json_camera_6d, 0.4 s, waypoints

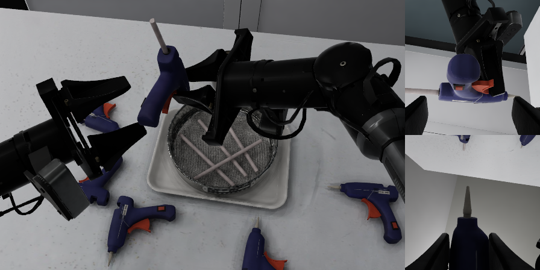R -23 -66 599, -82 -3 57, -28 89 -35, 29. L -94 -29 539, 88 -43 20, 13 63 77, 76. Camera 718, 0 -57 -82
{"right": {"position": [-0.023, -0.066, 0.599], "rotation": [0.493, 0.449, 0.746, -0.279, 0.893, -0.353], "gripper": 0.029}, "left": {"position": [-0.094, -0.029, 0.539], "rotation": [0.457, 0.649, -0.608, 0.127, 0.628, 0.768], "gripper": 0.076}}

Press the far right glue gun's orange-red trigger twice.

{"right": {"position": [-0.023, -0.066, 0.600], "rotation": [0.492, 0.448, 0.746, -0.279, 0.893, -0.353], "gripper": 0.000}, "left": {"position": [-0.055, -0.048, 0.540], "rotation": [0.453, 0.656, -0.604, 0.123, 0.625, 0.771], "gripper": 0.072}}
